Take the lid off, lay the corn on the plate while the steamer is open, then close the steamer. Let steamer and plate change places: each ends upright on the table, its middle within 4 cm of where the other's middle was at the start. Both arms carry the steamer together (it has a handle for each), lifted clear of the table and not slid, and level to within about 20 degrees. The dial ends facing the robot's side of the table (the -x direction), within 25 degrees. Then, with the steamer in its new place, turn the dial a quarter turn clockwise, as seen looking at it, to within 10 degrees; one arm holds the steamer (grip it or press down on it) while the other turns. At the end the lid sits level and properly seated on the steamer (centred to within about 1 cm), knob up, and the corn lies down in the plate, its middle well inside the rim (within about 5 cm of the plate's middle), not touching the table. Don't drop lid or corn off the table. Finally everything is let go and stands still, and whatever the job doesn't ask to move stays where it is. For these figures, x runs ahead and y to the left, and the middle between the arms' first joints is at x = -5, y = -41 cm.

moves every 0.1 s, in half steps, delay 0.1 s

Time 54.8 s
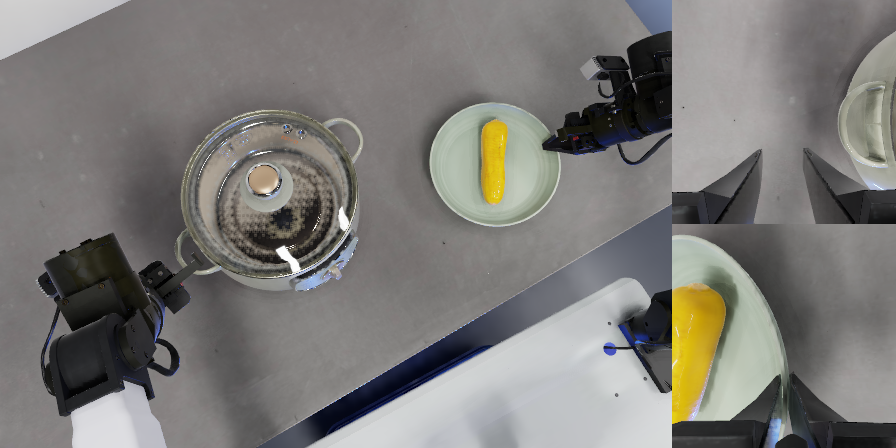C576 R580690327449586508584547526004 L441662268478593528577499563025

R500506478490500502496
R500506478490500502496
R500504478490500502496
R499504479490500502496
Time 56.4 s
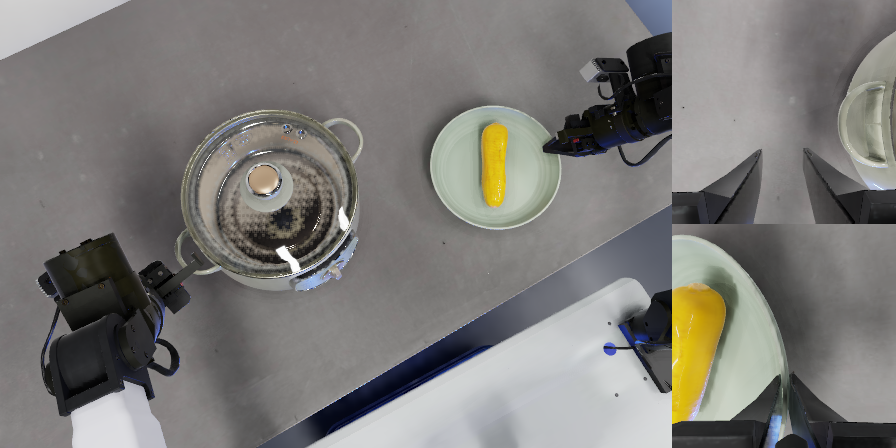C576 R581690326450586506584547525004 L441662268478593528577499563025

R498502486493500501496
R498504486493500501496
R498504486493500501496
R498504486493500501496
R498504486493500501496
R491502491492500503496
R485500499494500504496
R463496520496500504496
R446494536496502504496
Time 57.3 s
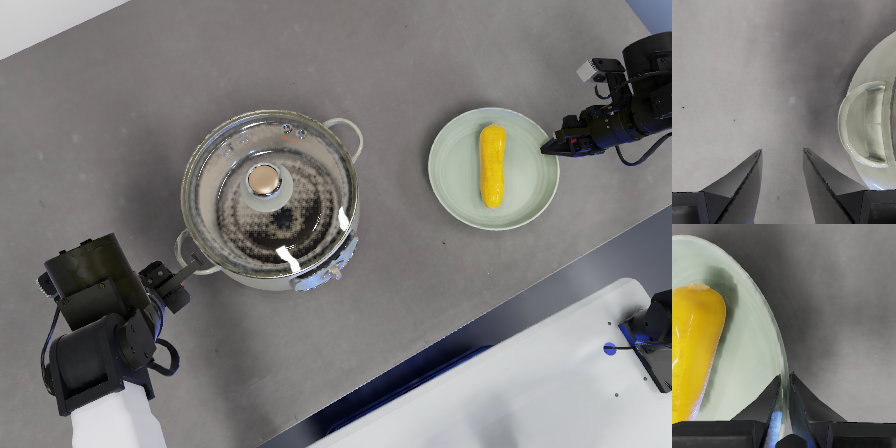C576 R579690326449586504584548525004 L441662268478593528577499563025

R437492545496502504496
R437492545496502504496
R448494537496502504496
R448496537496502504496
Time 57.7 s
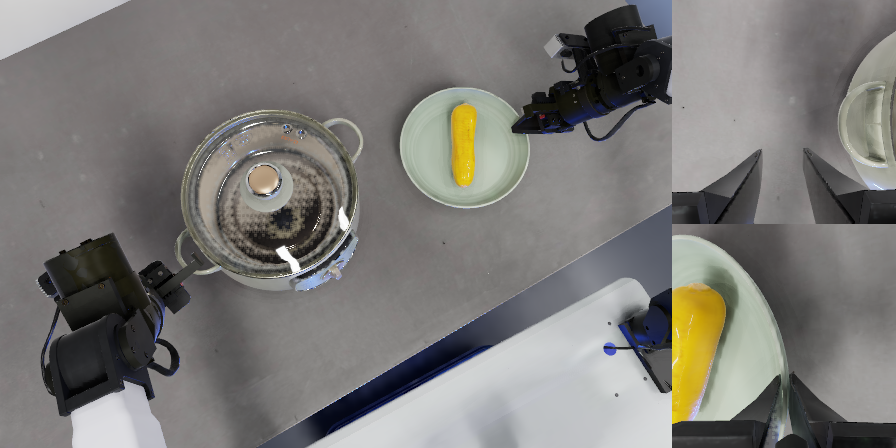C576 R567689336447585503583550524004 L441662268478593528577499563025

R443496539496502504496
R449498535
R447498534
R445500539
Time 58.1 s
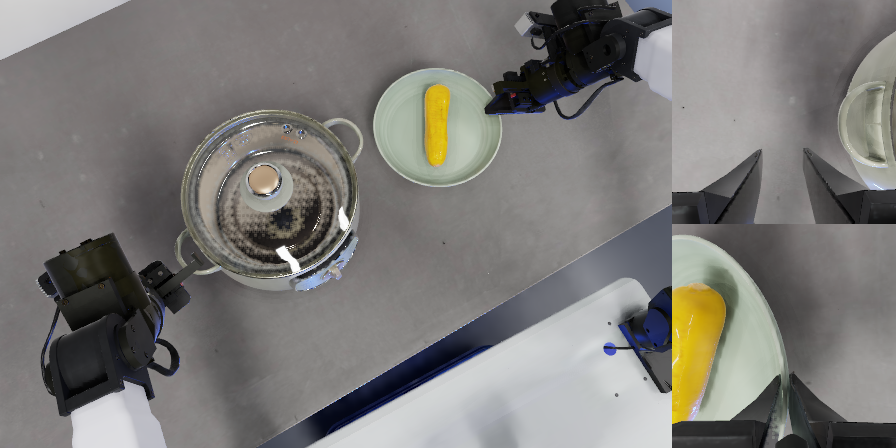C576 R558688342446584503582552524004 L441662268478593528577499563025

R451500536496502503496
R451504536
R447504539
R451504536
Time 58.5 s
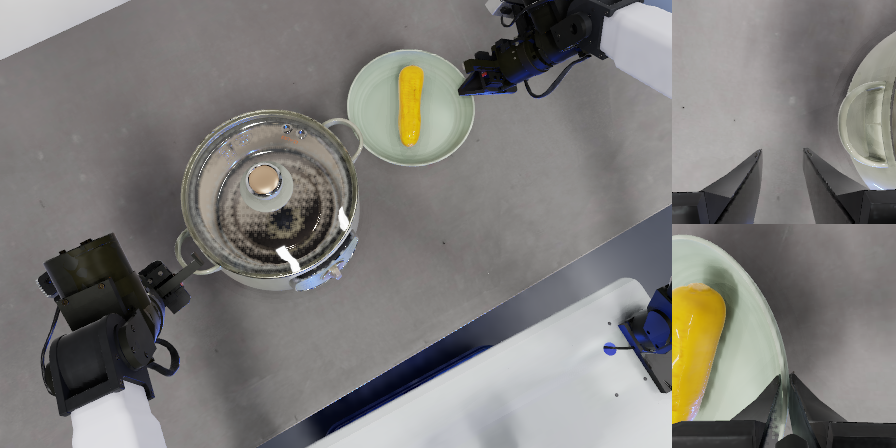C576 R546688352444583503581554523004 L441662268478593528577499563025

R450506533
R447508539
R455510536
R455516536
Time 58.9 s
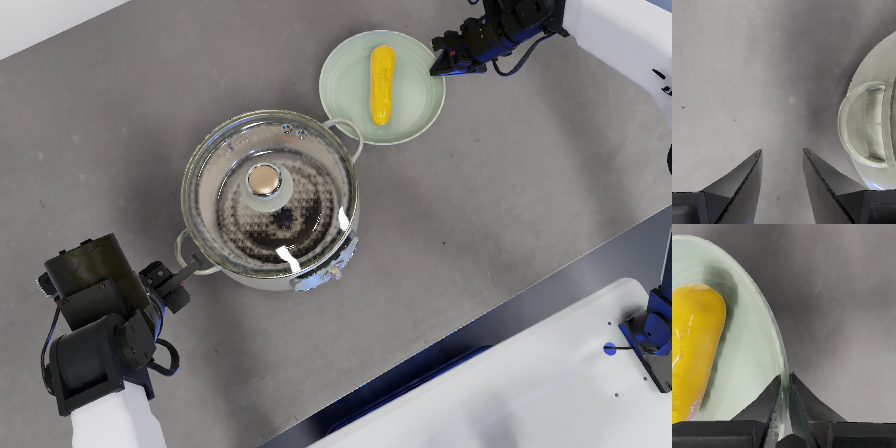C576 R537688358444583502581554523004 L441662268478593528577499563025

R450522538
R463522529
R483534512
R494544504
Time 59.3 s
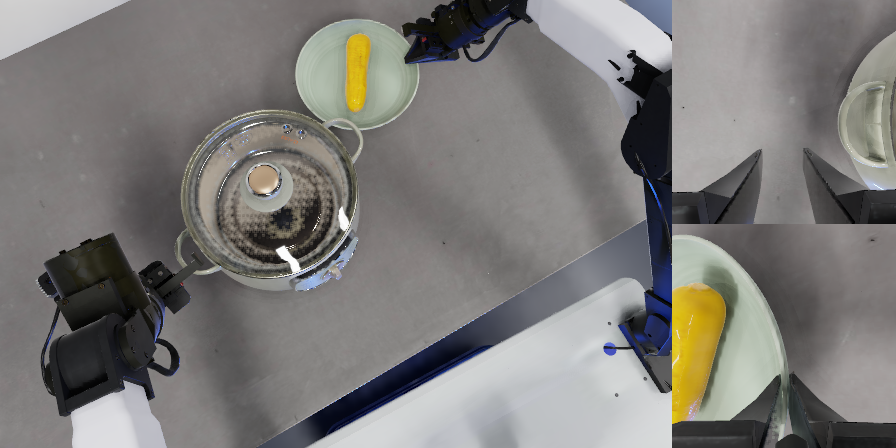C576 R528690364444583502581554523004 L441662268478593528577499563025

R499548506
R501546503
R503532504
R502522505
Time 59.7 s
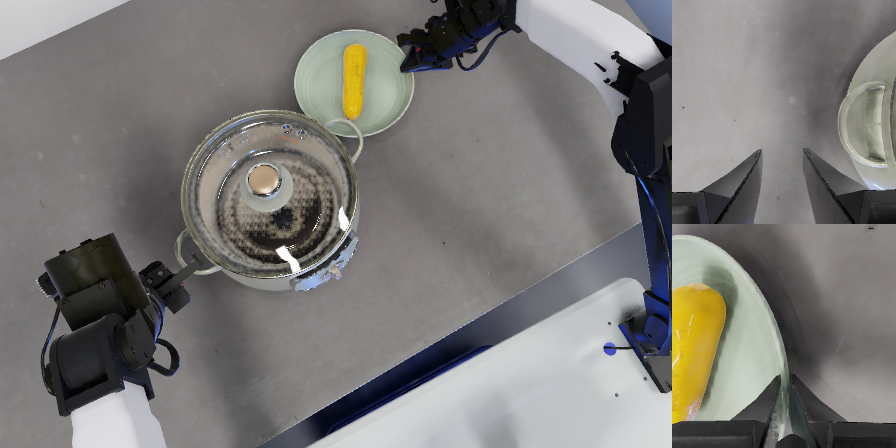C576 R528697364445583501581554522004 L441662268478593528577499563025

R501514503498500499518
R502512501498500499518
R504510502499500497514
R506512501
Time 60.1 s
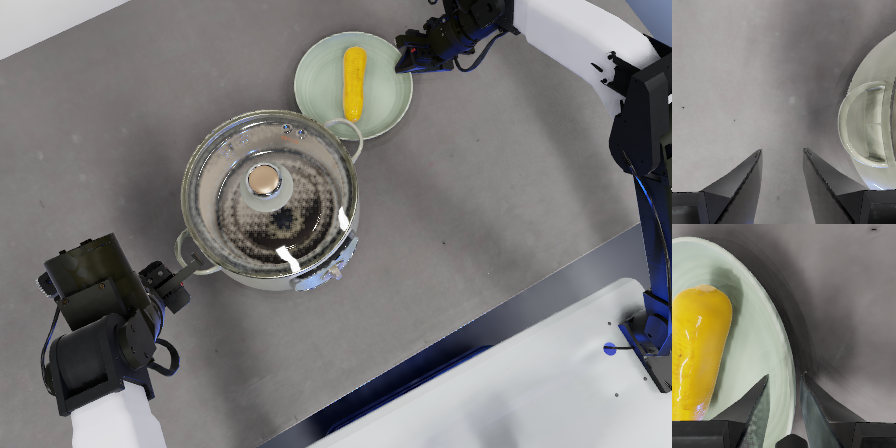C576 R527698364444583501581555522021 L441662268478593528577499563025

R506512501
R507514499
R507514499
R518500500
R527484500
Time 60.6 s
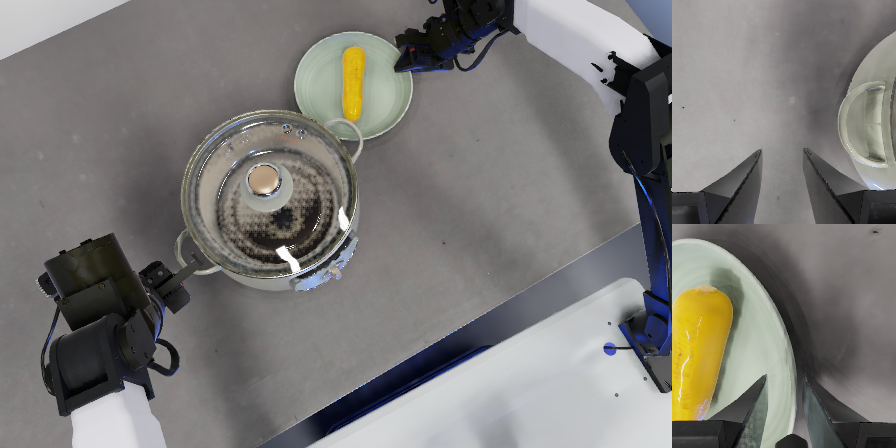C576 R527698364444583501581555522021 L441662268478593528577499563025

R531460491504498493500
R529440483507496490500
R523442480509494487500
R509450469513490482500
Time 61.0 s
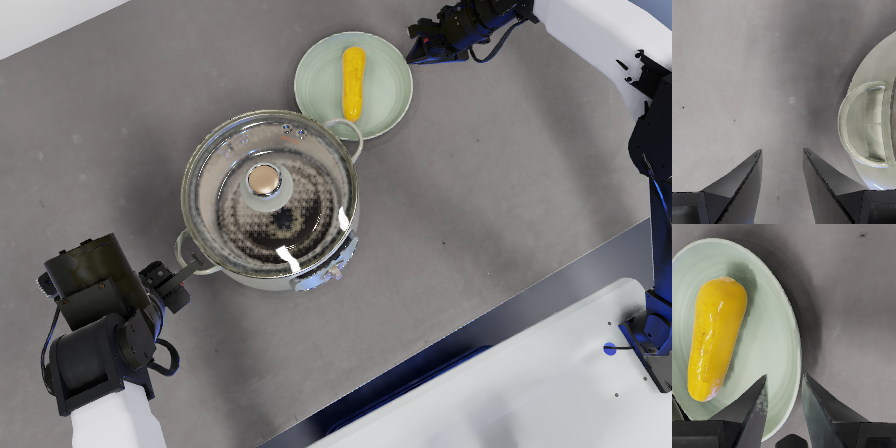C576 R531686363446584503582552526021 L441662268478593528577499563025

R496456458517488479500
R490460457517488479500
R489460459518488478500 L503500504
R491460460519488476500 L506500505
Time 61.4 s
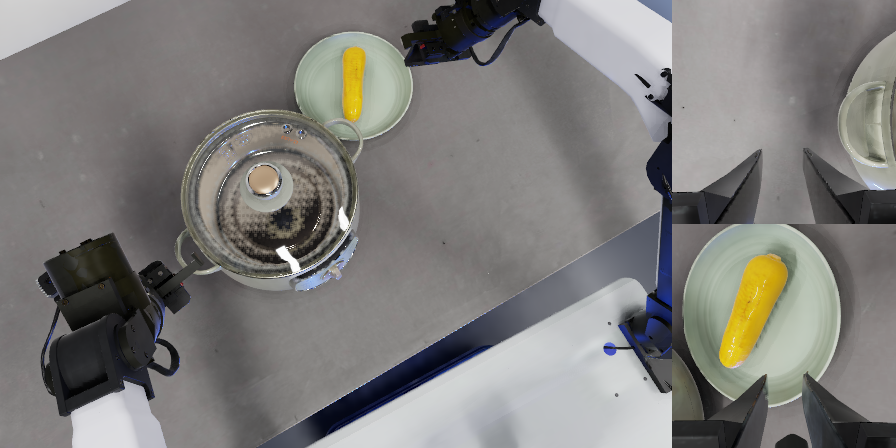C576 R528676354453588508583541538021 L441662268478593528578499563025

R493460465518488478500 L508500506
R487462460520488479500 L511502510
R486466453521488477500 L515502514
R487468455520488479500 L517504515
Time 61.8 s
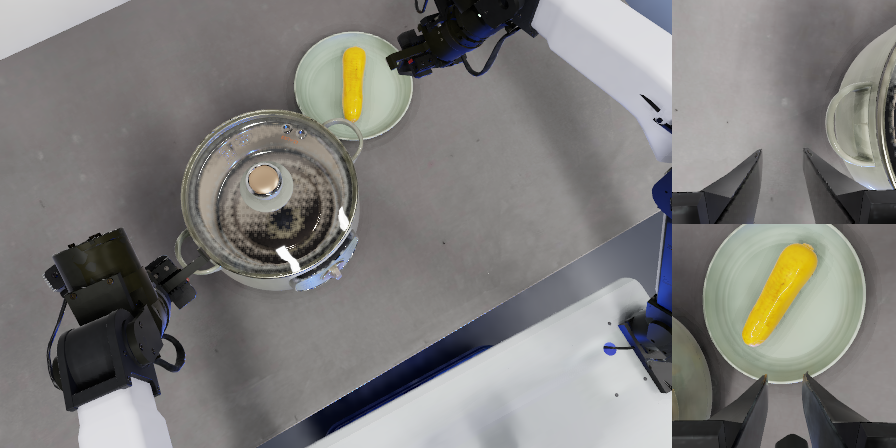C576 R524667346462591515583526550021 L443661270479593529578498562025

R479476452519490480500 L518504513
R477488448517492479500 L516504512
R478494451517494479500 L515504510
R485496468512496486500 L508506506
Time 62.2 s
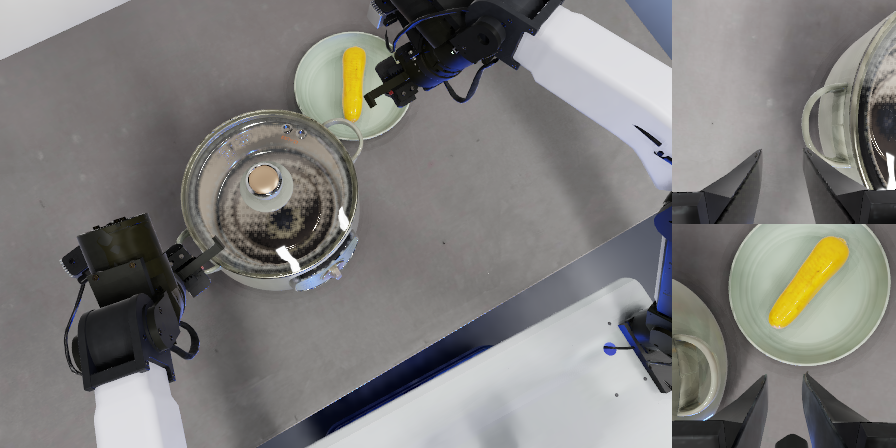C576 R518663337469593521580514558021 L446661273479593529578498562025

R491498478510498489500 L504506502
R495502484510500489500 L502504501
R492504480510500489500
R490504479509500491500 L500504500
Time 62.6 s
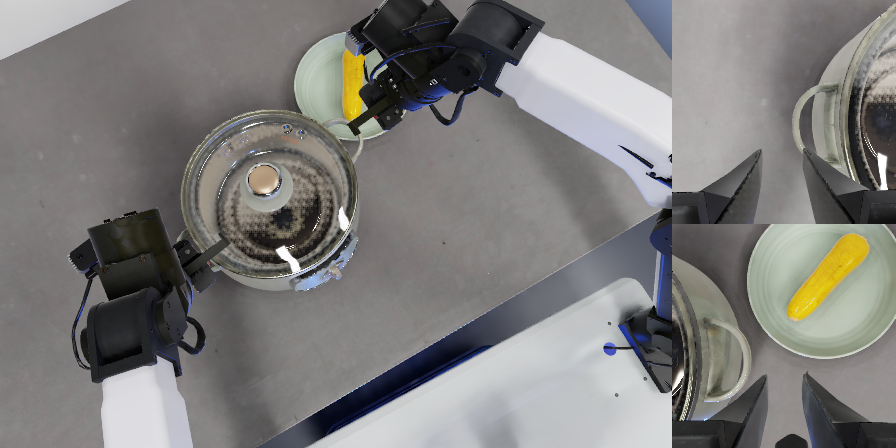C576 R513662330472593525578507562021 L448661274479593529578498563025

R495504488506502492500 L500504500
R499504493506502492500 L500504500
R501506494506502492500 L500504500
R500510496506502492500 L499506497
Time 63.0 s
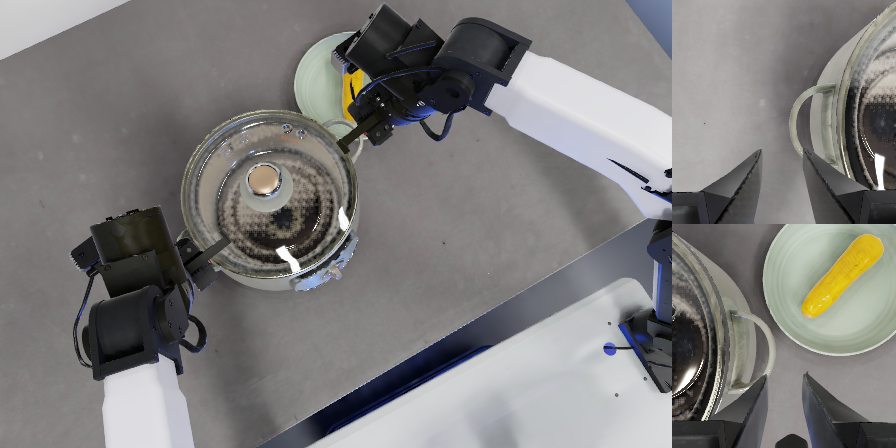C576 R511661327473592527577504563021 L448661274479593529578498563025

R499510493504500493500 L499504497
R498510495504500493500 L499504497
R504510500504502493500 L499504497
R507508504504504493500 L498504499
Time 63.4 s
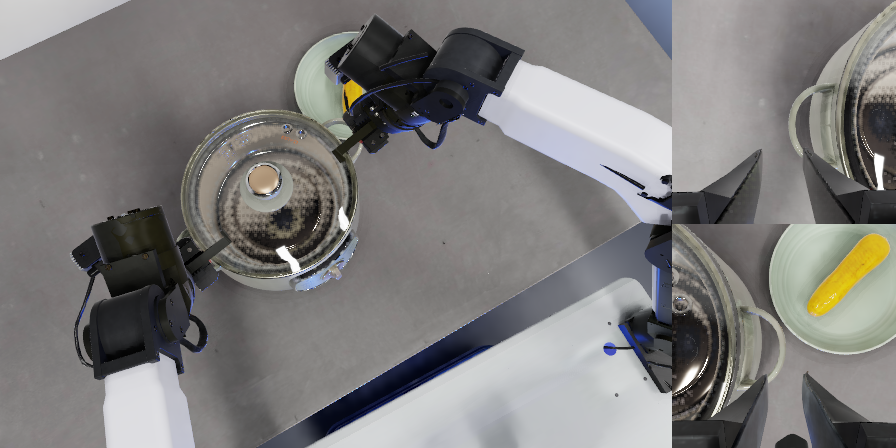C576 R510661325474592528576502565021 L448661274479593529578498563025

R508508506503504495500 L498504499
R507508508503504495500 L498504499
R505508507503502495500
R506508505503502495500
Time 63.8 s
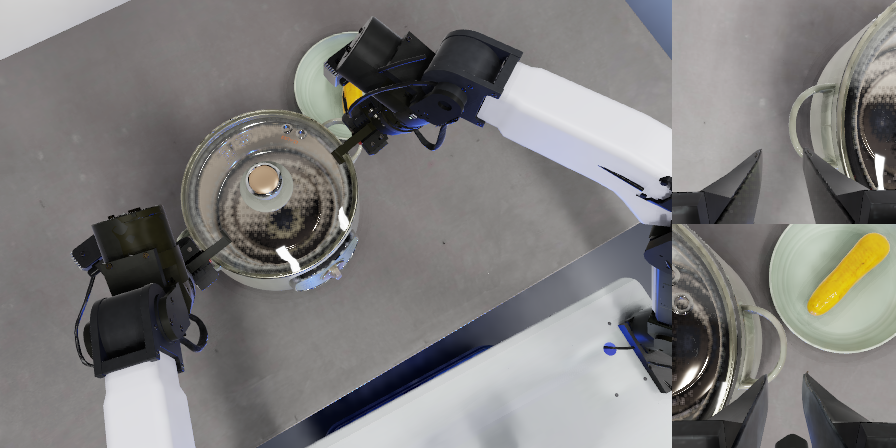C576 R510661325474593528577502564021 L448661274478593529578498563025

R508508506503502495500
R508508506503502495500
R508508506503502495500
R508508506503502495500
R508508506503502495500
R504506504
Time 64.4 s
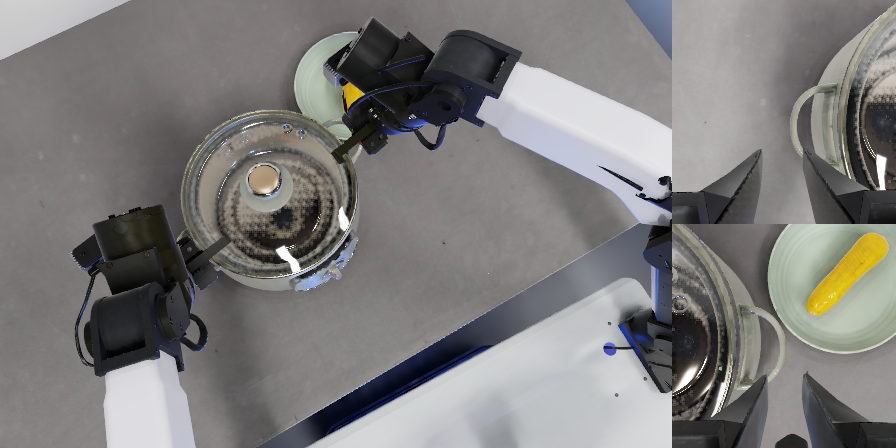C576 R510662325475593529577501564021 L448662274478593528578499563025

R503506504
R502504501
hold
hold
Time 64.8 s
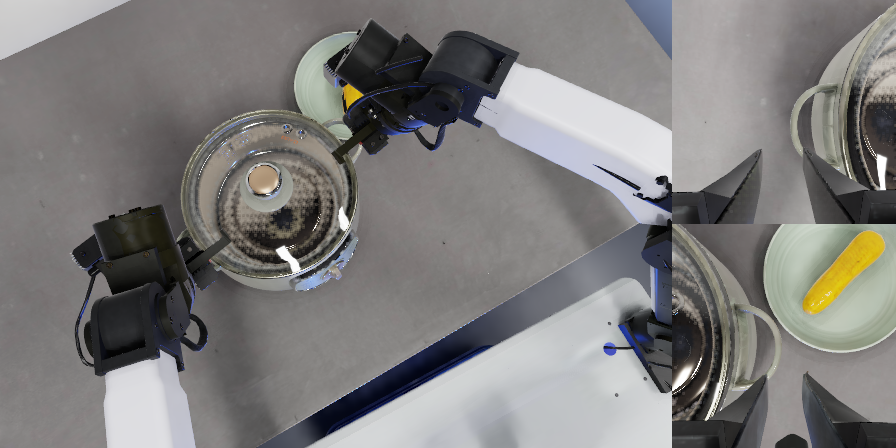C576 R511662325476593529577500564021 L448662274478593528578499563025

R493520505 L501518507
R487538509 L501536516
R487532509 L501528516
R488528510 L496522518
R487526512 L494520517
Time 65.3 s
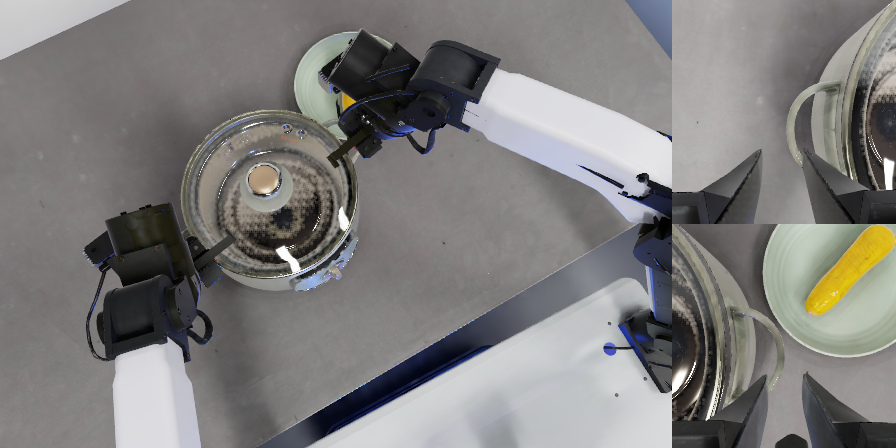C576 R509668326477593529577499564021 L448667276478594527578499563025

R488532510 L493526514
R489528508 L494520513
R491520509 L494516513
R494514508 L496510509
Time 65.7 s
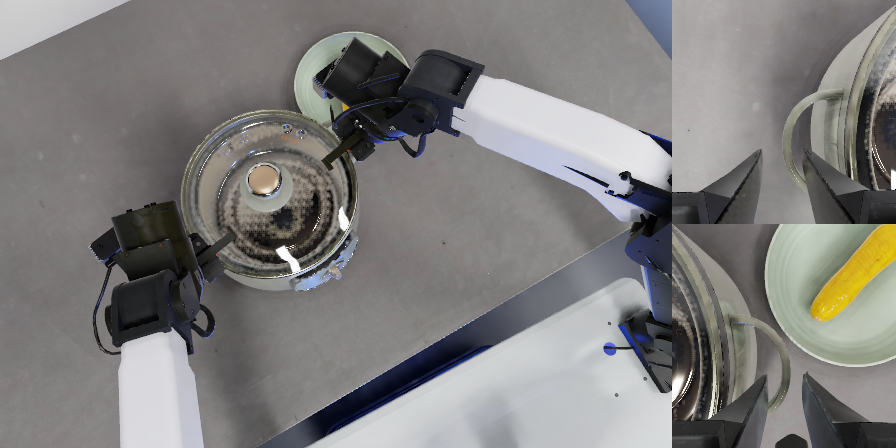C576 R507673327477593529577499564021 L448672278478594527577499563025

R495514506 L496510507
R495514506 L496510507
R495516506 L494512508
R495518506 L494512508
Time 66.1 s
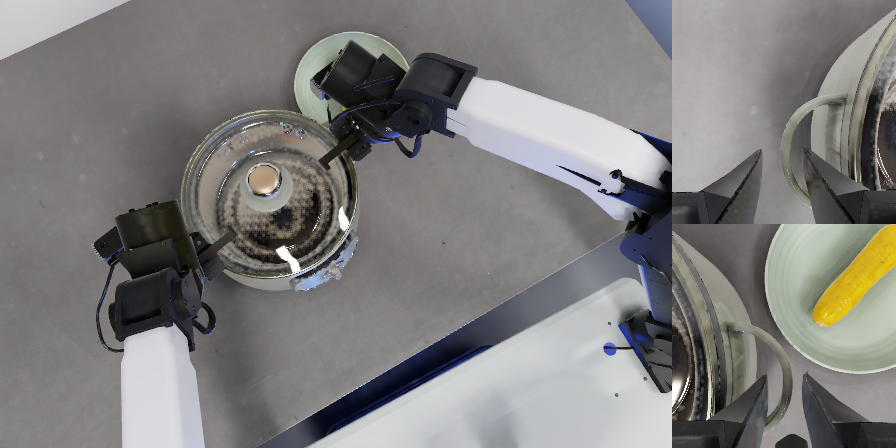C576 R507675328477593529577499564021 L447674278478594527577499563025

R497512505 L496508507
R498506504 L497502505
L498500504
R497502501500498500478 L498500504502500501475
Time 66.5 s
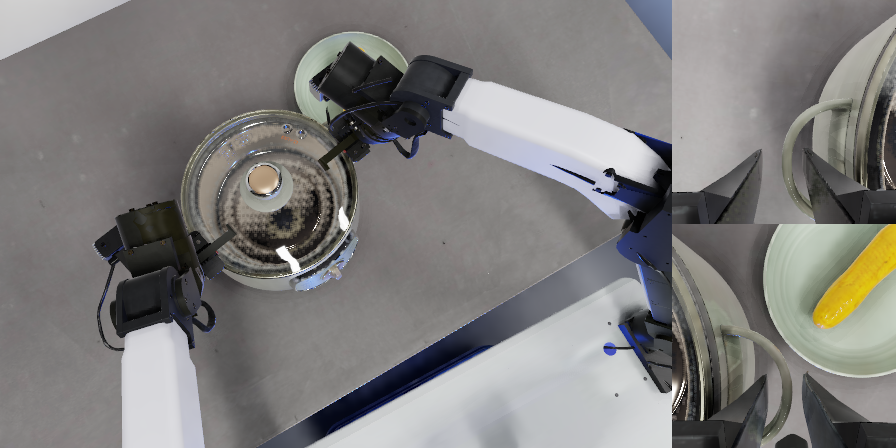C576 R506677328477593529577499564021 L447675279478594527577499564025

R497502501500498500478 L500498504502500501475
R503502504501500498489 L496498500501500503488
R503502504501500498490 L495500497498502504492
R503502504501500498490 L495500497498502504492
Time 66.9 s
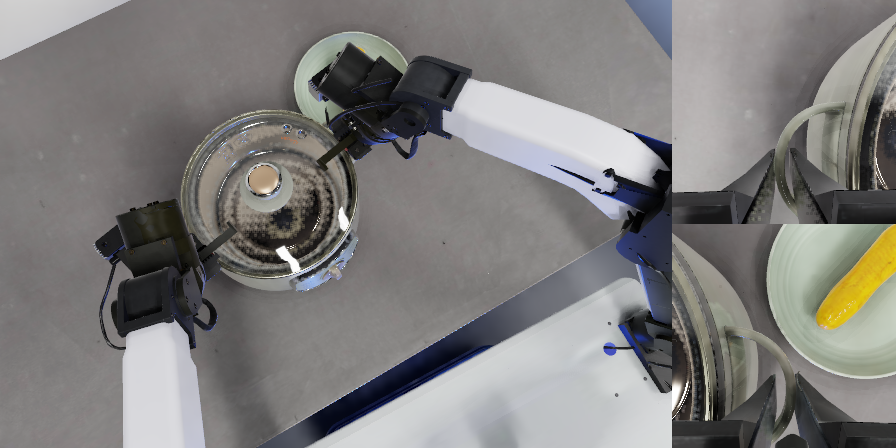C576 R506677328476593529577500563011 L447675280479593529577497564009

R503502504 L495500497498502504492
R503502504 L495500497
R503502504 L495500497
R503502504 L495500497
R503502504 L495500497
R503502504 L495500497
R503502504 L495500497
R503502504 L495500497
R503502504 L495498497
R503502504 L495500497
R503502504 L495500497
L495500497
L495500497
L495500497
R501494503 L494492499
R500486504 L494484499
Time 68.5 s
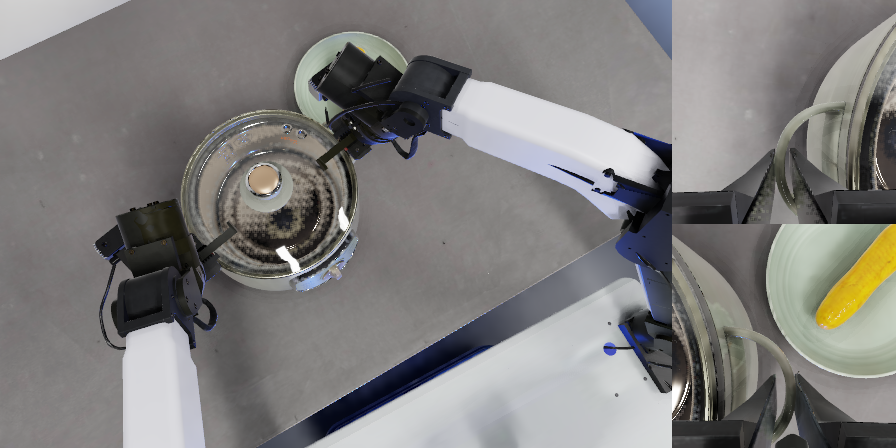C576 R506677328477593528578500563011 L447675280479593529577497564009

R499466506 L493464501
R498444508 L491444504
R502420510 L494420508
R504394520511502505490 L493404519508502506492
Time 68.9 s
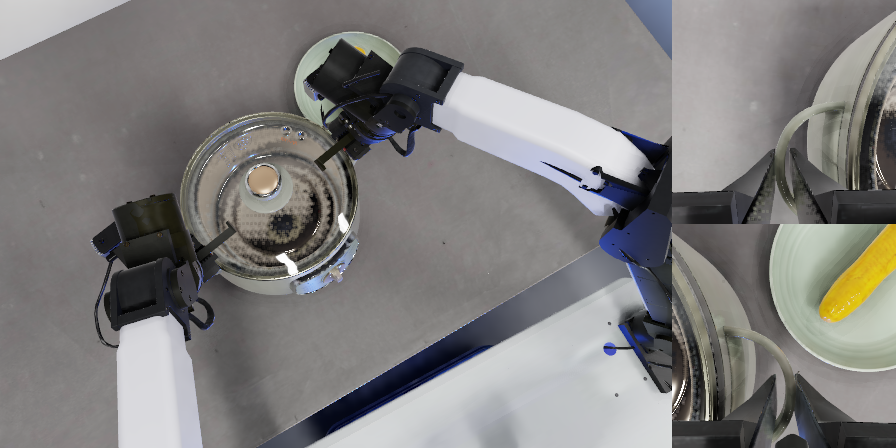C576 R506675327481595523576500565011 L448671278481595523577500564009

R531404518513506509490 L517418524513506506492
R560430510512510508490 L540442522511508505492
R571446502509510504490 L549460513508508502492
R569448501510510507490 L550462512510506503492
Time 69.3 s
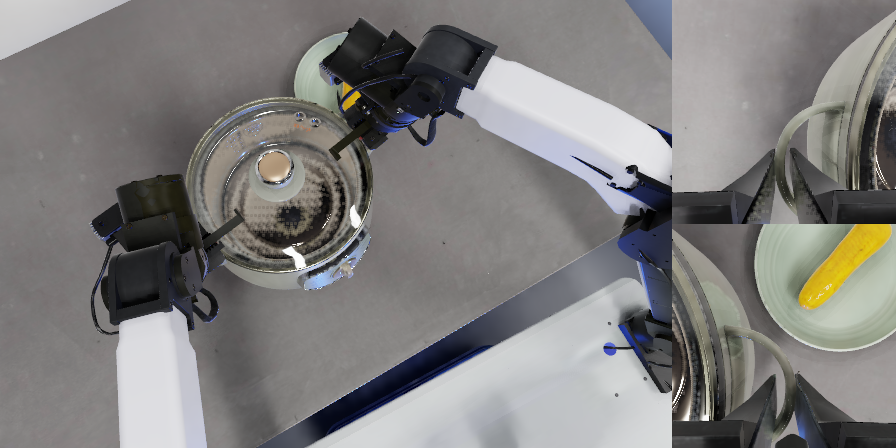C576 R515668326483596524579498562011 L455664280482596524580500560009

R564450503514512512490 L547462514513506506492
R565452503514512512490 L548464515513506506492
R567454504514512512490 L550468516513506506492
R567456504514512512490 L551468514511506505492
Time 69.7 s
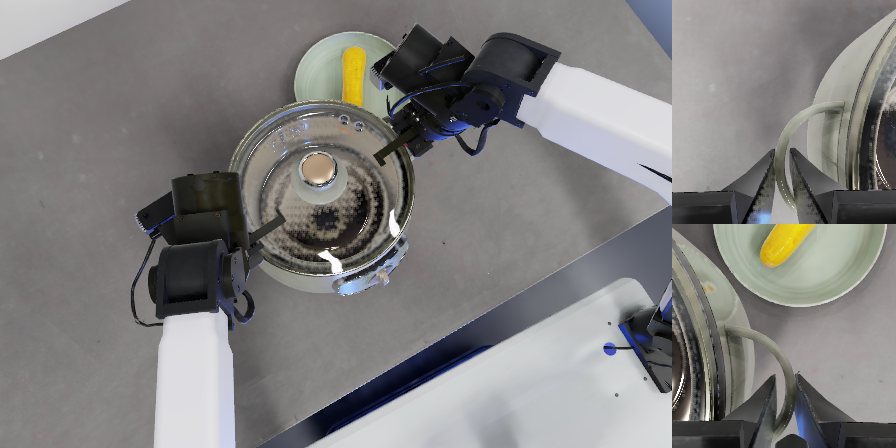C576 R529666323484596525582498557011 L466664281484595525584500555009

R567456504514512512490 L550468516511506505492
R567456509513512511490 L551468519511506505492
R568458512514512512490 L551470523511506505492
R565460512513512509490 L549472527510506507492
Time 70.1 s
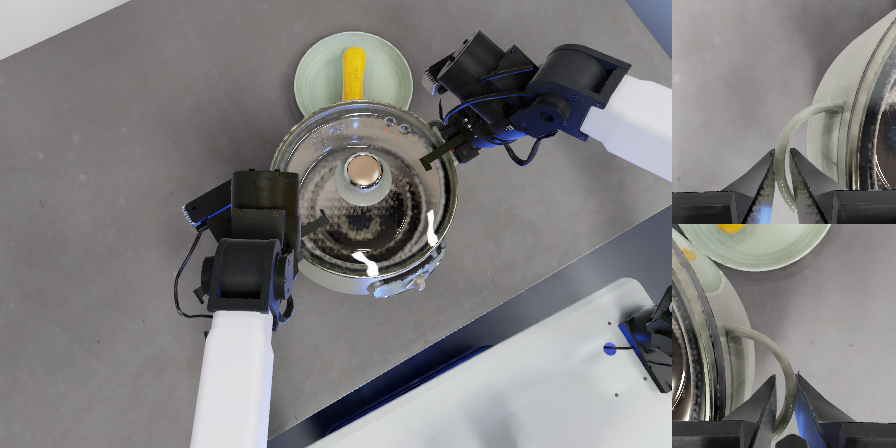C576 R542665321485595526585498553011 L476663283485595527587499550009

R567462518513512509490 L550474529508506506492
R568464520513512509490 L550474534508504506492
R564464520513510509490 L547476532510504507492
R562464524515510510490 L547476537510504507492
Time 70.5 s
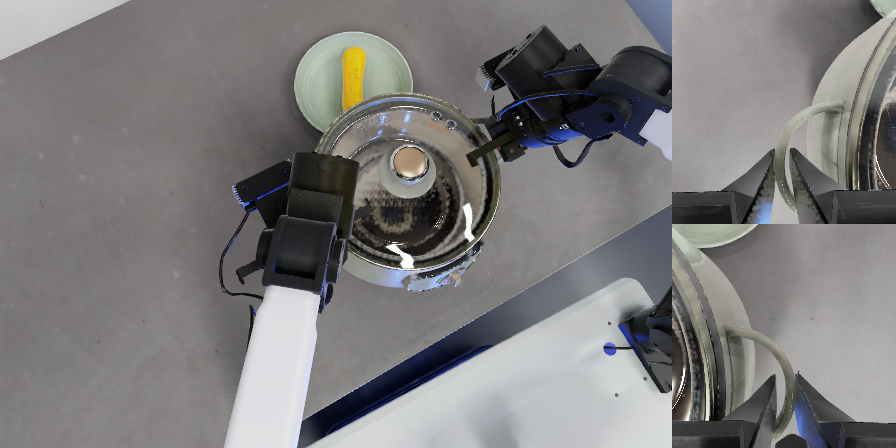C576 R557665321488595527588498547011 L489663287488595528590499544009

R563464527514512512490 L547474541508506506492
R557464529513510509490 L542474541508504506492
R556464532513510509490 L541476543508504506492
R556466535513510509490 L543476548508504506492
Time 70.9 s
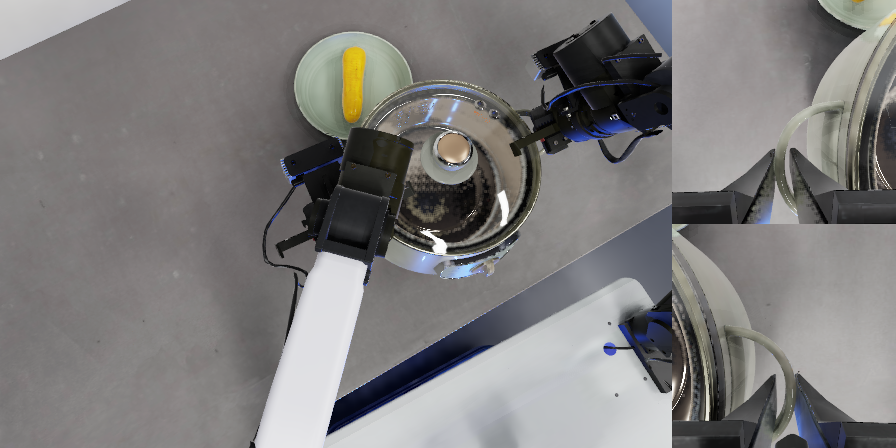C576 R570664324489595528591498541011 L500663294490595530592498538009

R553466533513510509490 L539478546508504506492
R554466536515508510490 L539476546508504506492
R554466536515508510490 L540474549508504506492
R549466536516506508490 L539476546508504506492
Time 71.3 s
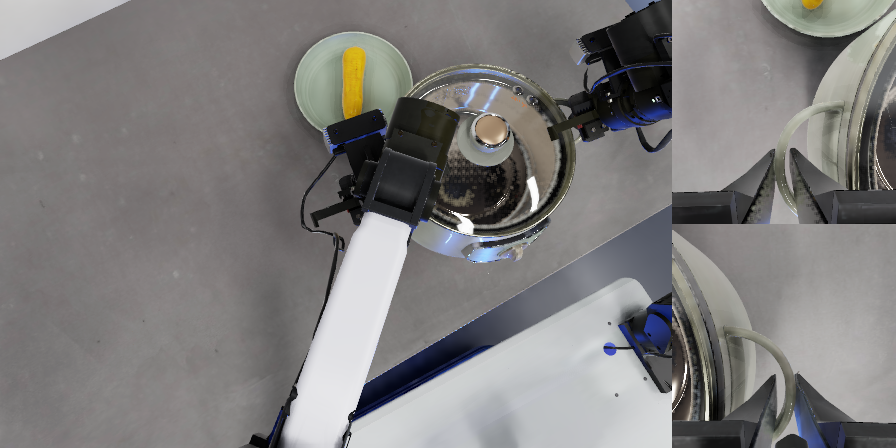C576 R585665328491595528594499533010 L513663303492595530595498532009

R548476537516506508490 L539488548508504506492
R548488537516506508490 L537498547508504506492
R530484530516504508490 L522494536508500506492
R505494525516500508490 L501504521509498504492
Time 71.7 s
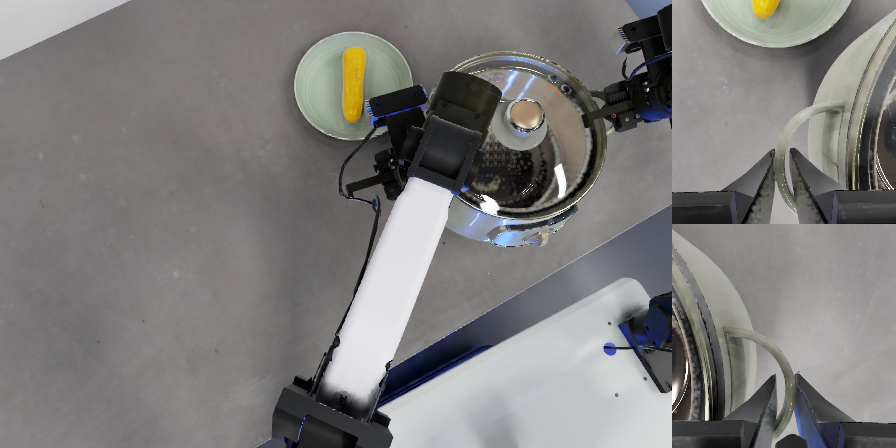C576 R595667331493595529596498529010 L521666310493595530596499527009

R489508521516498508490 L487514513509496504492
R488520521516498508490 L486524511509496504492
R488520523518498509490 L485522513512496504492
R490512520518498509490 L489508508514496503492
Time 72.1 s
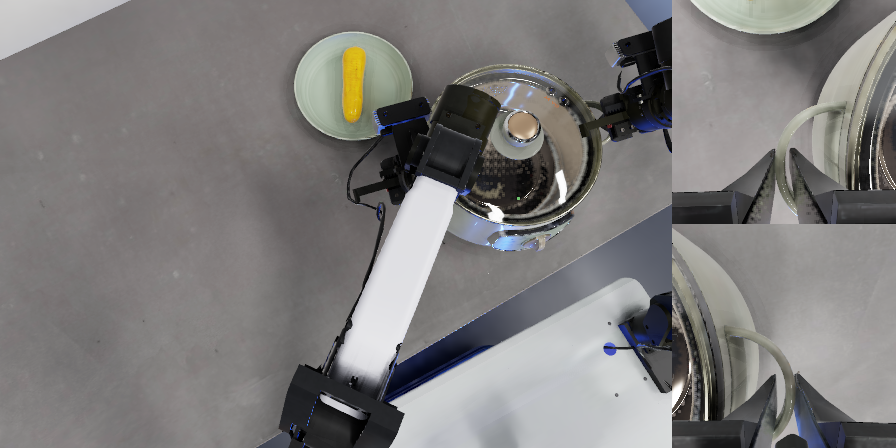C576 R597676330493596529596499528009 L523675310492595529597500526008

R493506514518498509491 L492510503512494504493
R492500512514498507492 L490510502506494505493
R492498512509498504492 L490508502502494505493
R493496510508500502492 L490508502500496504517
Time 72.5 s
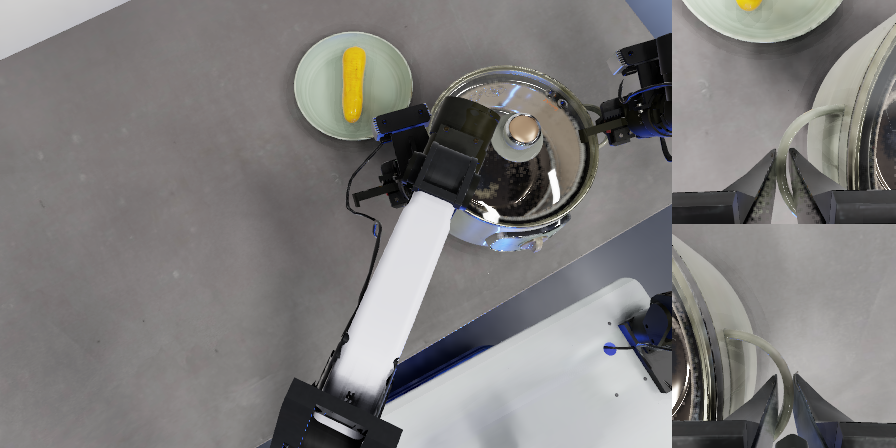C576 R596676331490593534596500528009 L523675310493593535596497526008

R493496510506500501492 L490508502500496504517
R493496510505500503492 L493508501499494502513
R493498505 L504506500500494496500
R494498504 L504506500500494496500
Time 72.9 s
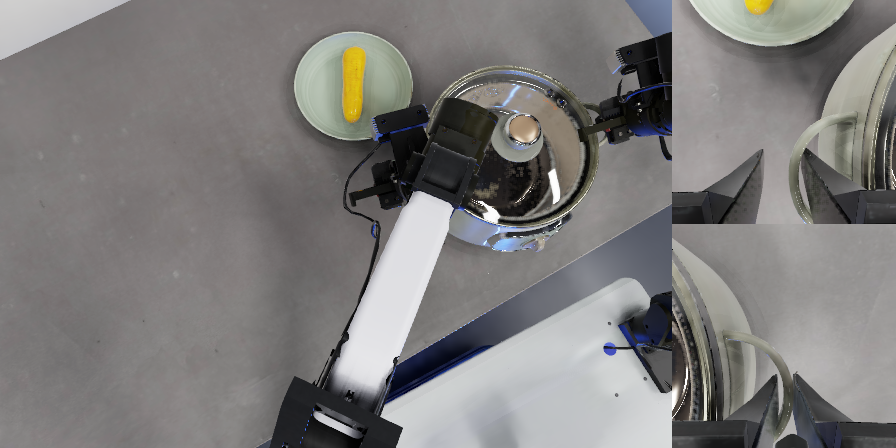C576 R596676332490593535596499529009 L521676310489593535597501526023

R494496504 L504504500500494496500
R494498504 L504504500498494495500
R494498504 L505492498498494495500
R494498504 L505480498500494496500
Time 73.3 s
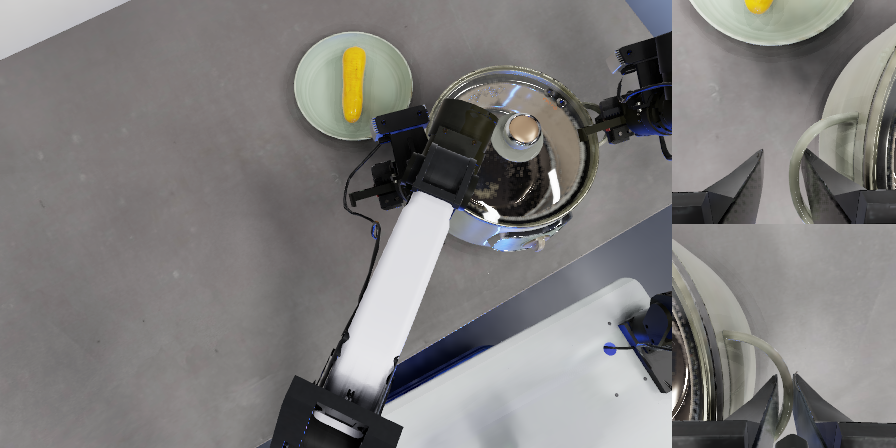C576 R596676332490593535596499529009 L521676310489593535597502526023

R492498503 L500456500501492494500
R493498501 L494438504502490492500
R493498501 L469456518506482483500
R495498502 L448488528507478477500
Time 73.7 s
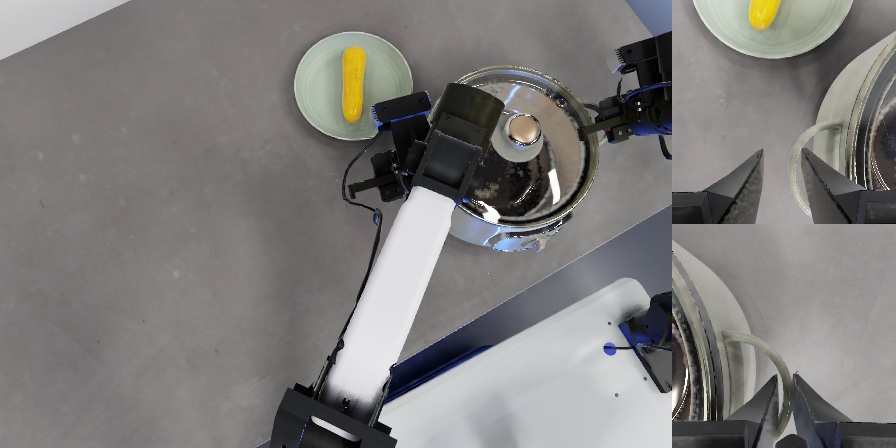C576 R596676332490593536596499529008 L519667311490593536596500527023

R495498502 L455502531507480472500
R493498501 L462500539512480470500
R494498499 L466500541513480469500
R494500499 L469502540512482470500
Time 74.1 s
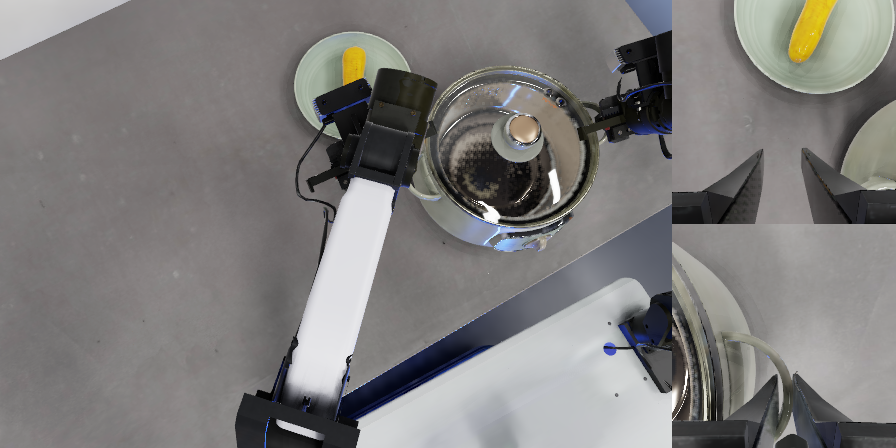C576 R596676332490593536596499529008 L507668317494592540592489538023

R494500499 L470510543513482469500
R494500499 L472516547513482469500
R494500499 L476520548513482469500
R494500499 L480532550512484470500
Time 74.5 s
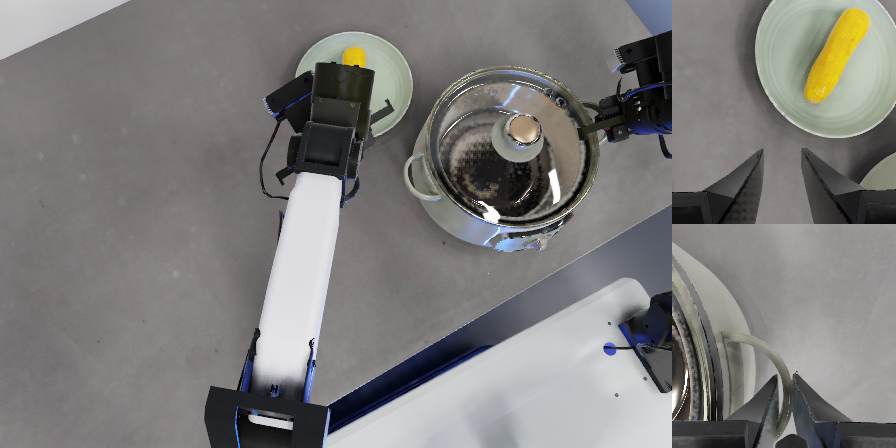C576 R596676333490593536596499529008 L497671325501589546585475546023

R494500499 L485550548510486471500
R494500499 L491548545507486472500
R494500499 L500530531506490479500
R494500499 L505522527505492480500
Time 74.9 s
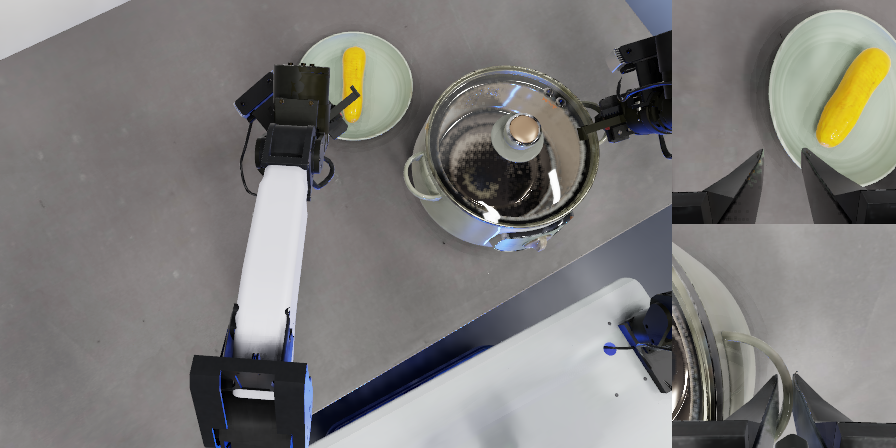C576 R596676333490593536596499529008 L489680332505586551577464552023

R494500499 L507522526507494481500
R494500499 L508526524505494480500
R494500499 L505522521504492482500
R494500499 L509516518504494484500
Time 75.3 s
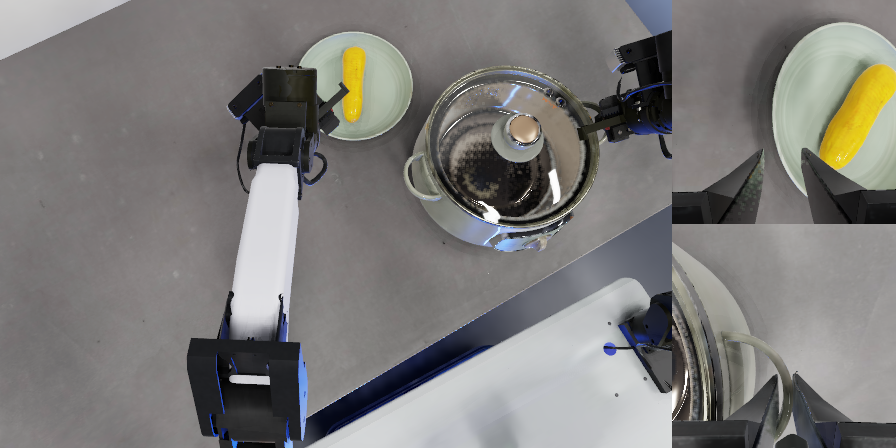C576 R596676333490593536596499529008 L488684335507584554575460553023

R494500499 L510514516503496486500
R494500499 L513514515503496486500
R494500499 L513512515503496486500
R495500497 L511512514504496484500
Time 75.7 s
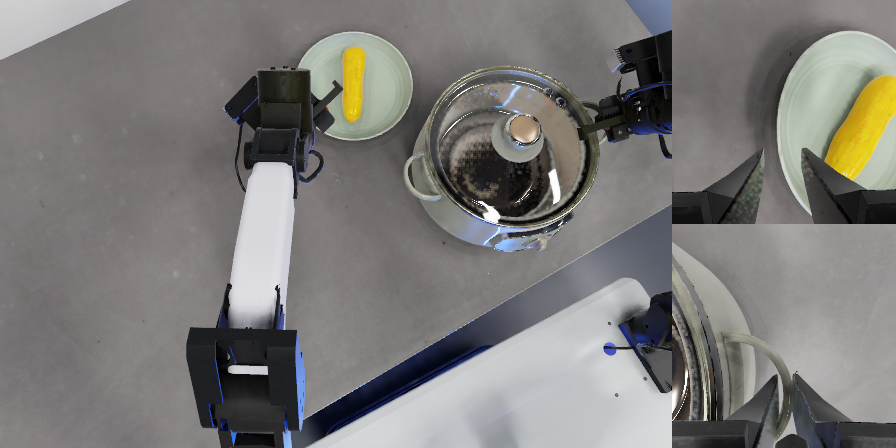C576 R596676333490593536596499529008 L487687338508583555572457554023

R494500499 L512510513501496485500
R494500499 L513506509500498487500
R494500499 L515504505500498487500
R495500497 L517502502499498488500
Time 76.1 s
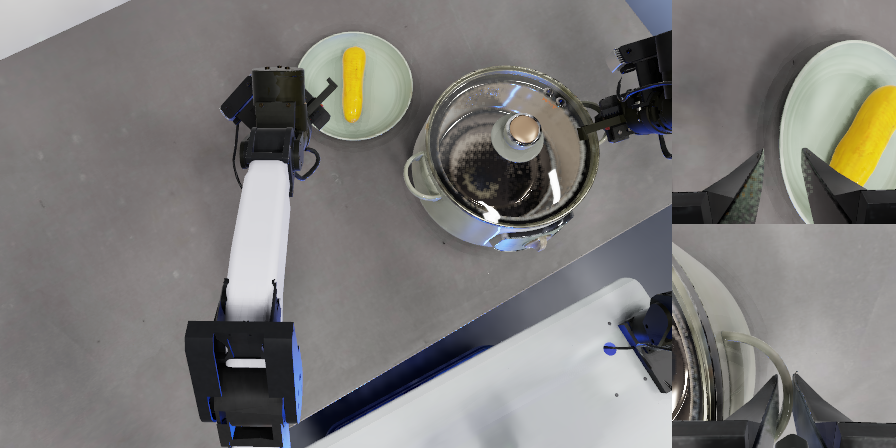C576 R596676333490593536596499529008 L485688339509583556571456555023

R495500497 L519502503501498489500
R494500499 L517502502501498489500
R494500499 L516502504501500489500
R495500497 L516498504501500489500
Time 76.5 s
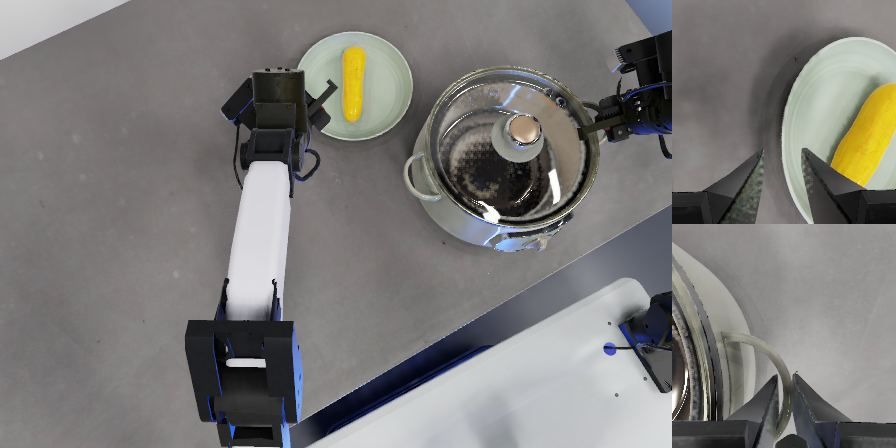C576 R596676333490593536596499529008 L485689339509583555571456555023

R495500497 L518496504501500489500
R494500499 L518498504501500489500
R494500499 L516498504501500489500
R495500497 L516500504501500489500
R494498499 L516500504501500489500
R494500499 L516500504501500489500
R495500497 L516500504501500489500
R494500499 L519498503501500489500
